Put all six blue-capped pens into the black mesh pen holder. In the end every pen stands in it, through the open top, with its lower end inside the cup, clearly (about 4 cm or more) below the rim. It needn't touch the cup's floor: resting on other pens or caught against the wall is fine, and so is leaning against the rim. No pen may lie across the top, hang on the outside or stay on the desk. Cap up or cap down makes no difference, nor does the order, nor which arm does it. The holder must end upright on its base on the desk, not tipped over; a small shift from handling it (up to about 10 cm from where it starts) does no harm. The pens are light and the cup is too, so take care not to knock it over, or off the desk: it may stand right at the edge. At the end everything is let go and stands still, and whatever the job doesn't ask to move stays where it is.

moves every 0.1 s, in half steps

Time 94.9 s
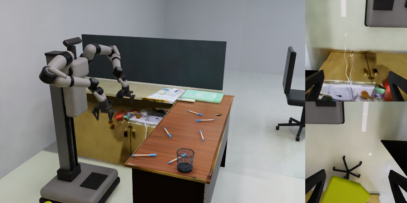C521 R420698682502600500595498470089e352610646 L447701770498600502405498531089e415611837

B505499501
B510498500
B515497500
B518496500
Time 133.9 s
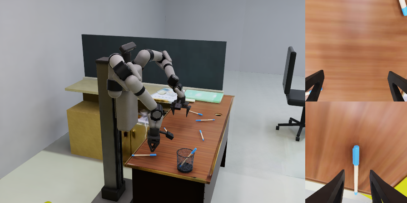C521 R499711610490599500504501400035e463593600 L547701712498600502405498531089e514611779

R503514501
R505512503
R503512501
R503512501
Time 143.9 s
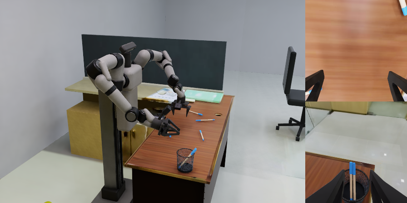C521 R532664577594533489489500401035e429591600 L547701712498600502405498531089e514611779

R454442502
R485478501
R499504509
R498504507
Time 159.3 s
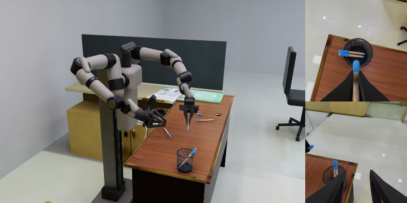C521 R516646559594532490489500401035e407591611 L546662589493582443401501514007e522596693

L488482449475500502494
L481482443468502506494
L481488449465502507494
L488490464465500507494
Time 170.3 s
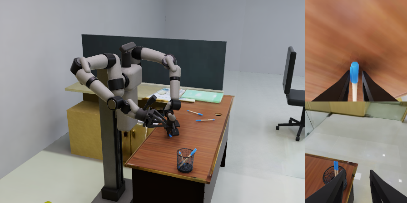C521 R516646559594532490489500401035e407591611 L526720673494597525403500475017e526603700

L501498497500500500483
L503500497500500500483
L499500498500500500494
L499500498500500500494
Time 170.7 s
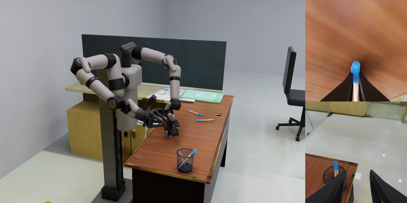C521 R516646559594532490489500401035e407591611 L526720673494597525403500475007e526603700

L499500498500500500494
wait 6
L504470494
L506440487502498499494
Re502500499 L505452488e489466504
L505442488
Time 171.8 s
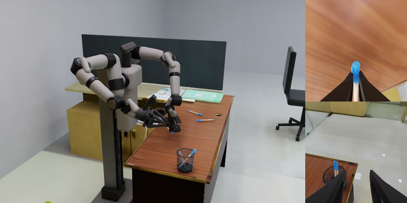C521 R516646559594532490489500401035e407591611 L528711671494596526403501475007e524597701

Re502500499 L499458496e490470508
Re502500499 L503476491e501488510
L501456491
L500458494
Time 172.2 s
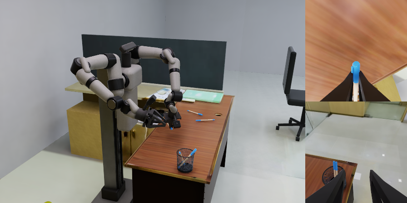C521 R516646558594532489489500401035e407591611 L528703669494596526403501475007e523593702

L503476491
L497502505
L495502504
L494502502
L495502504
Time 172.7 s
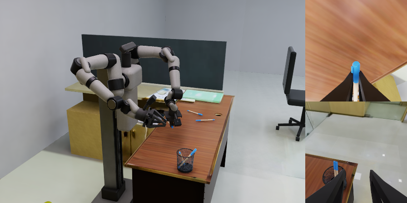C521 R516646559594532490489500401035e407591611 L529701668495596526403502475007e522591702

L496502501
hold
hold
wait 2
L503498478493502498494e500500500
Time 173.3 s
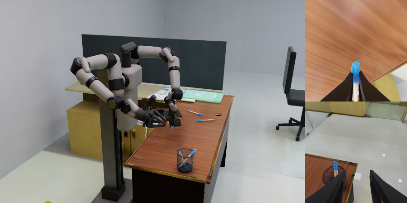C521 R516646559594532490489500401035e407591611 L528701668494596526403501474007e522592702

L512488420478508497494e500502494
L523466343456514493494e499504484
L533438285439518488494e496506476
L530410263431520489494e497508472
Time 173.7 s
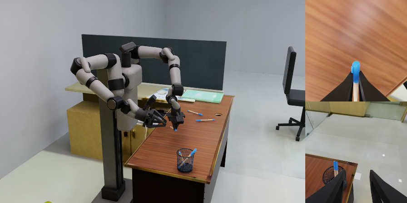C521 R516646559594532490489500401035e407591611 L533692634500600492401499484007e522592699

L529382266430520491494e497510472
L533366292434516492494e498510473
L532368332443510491494e496508476
L525394383458508493494e498506482
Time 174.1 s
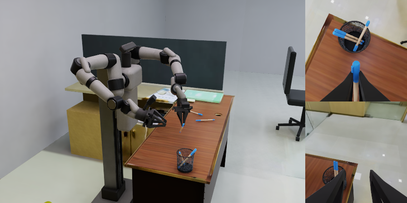C521 R516646559594532490489500401035e407591611 L540665595503586450400500495007e521594695

L514434432475506495494e498504488
L506474473489502499494e500502494
L500496494
hold
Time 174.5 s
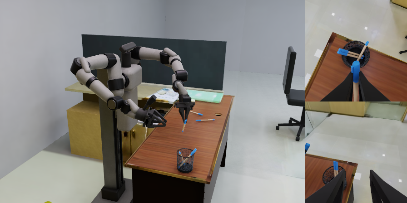C521 R516646559594532490489500401035e407591611 L541659589502582443400500496007e521594694

hold
hold
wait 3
L501494472489500499494
L506488448479500499494
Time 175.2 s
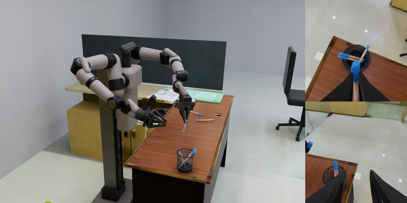C521 R516646559594532490489500401035e407591611 L542658586503579439400501496007e522595693

L504488440472500499494
L499488446468500500494
L502496461466500498494
L508504479466498498494
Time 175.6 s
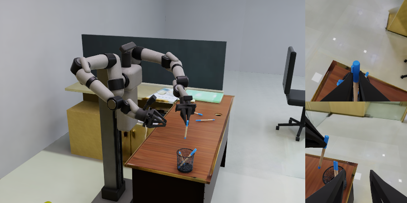C521 R516646559594532490489500401035e407591611 L542655575503562421400500497007e524602693

L506522498468498498494
L514532512468496498494
L512552511483498499494
L511562503
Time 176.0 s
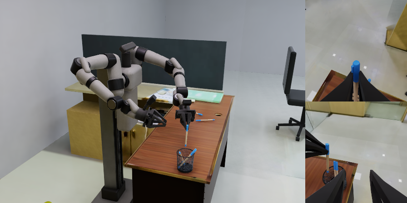C521 R516646559594532490489500401035e407591611 L543662575503548412400500497007e529610698

L507560496
L496560495
L494562500
L499564503
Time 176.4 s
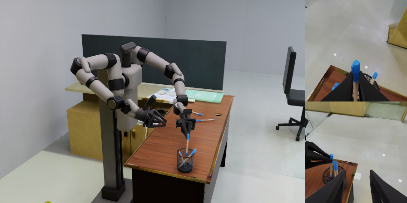C521 R516646559594532490489500401035e407591611 L544674575504548412400501496007e529617696

L499564504
L497562505
L494536502501500502516
L495510497500500500516
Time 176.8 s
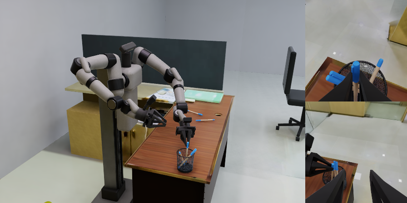C521 R516646559594532490489500401035e407591611 L544686577504548412400500496014e529624695

L496496495500500500512
L499496496
hold
L504498499
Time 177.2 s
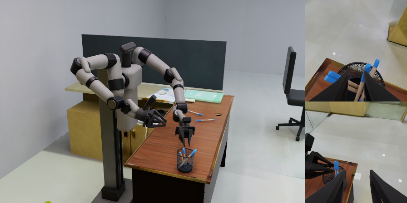C521 R516646559594532490489500401035e407591611 L544686576504548412400500496021e529623695

hold
L502466512500500500514
L499434523500500500514
L505410542499498498508
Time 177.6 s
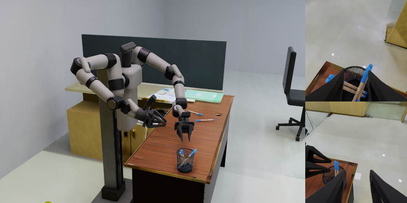C521 R516646559594532490489500401035e407591611 L542677578502547412400499497033e530618700

L513410561
L516414575
L518414580
L517452553e499446549
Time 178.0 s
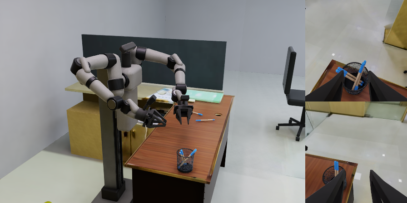C521 R516646559594532490489500401035e407591611 L541661590502547412400499497034e533606712

L518486522e495474516
L508504504
L501504502
hold
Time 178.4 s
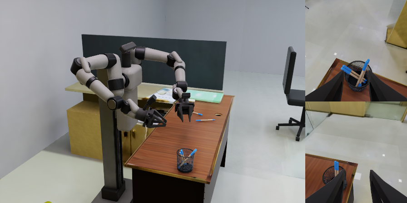C521 R516646559594532490489500401035e407591611 L543659593504548412400501496034e532602714

hold
L501504504499502498500e501500502
L509508510500502494500e499500504
L518512517503504489500e501498508
L530518526505506482500e501496515
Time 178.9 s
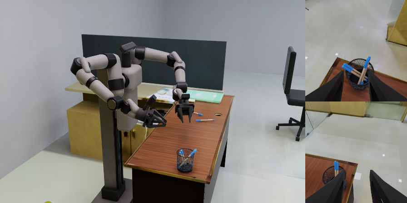C521 R516646559594532490489500401035e407591611 L544661594504548412400506498034e532602715

L541522537507506477500e500492519
L546530546510508472500e499492523
L551530553510510467500e500490525
L554534562512512465500e499490530
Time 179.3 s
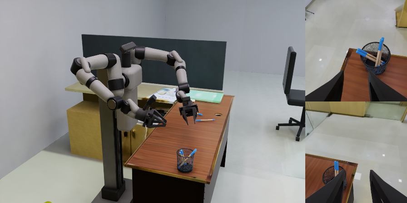C521 R516646559594532490489500401035e407591611 L551666602508552415403523505034e532601718

L558540574515514463500e498488532
L558544582519516462500e497486535
L557544591523520461500e495486537
L556546600526522462500e493486538
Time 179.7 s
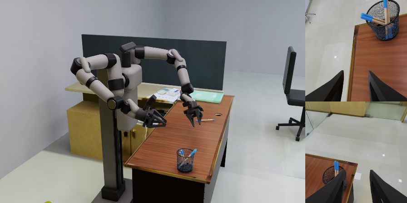C521 R516646559594532490489500401035e407591611 L561676617512560421414547522034e532599724

L555550612528522464500e492484540
L552552622533524464500e490484541
L548552629535526465500e488484542
L545550637538526469500e488484542
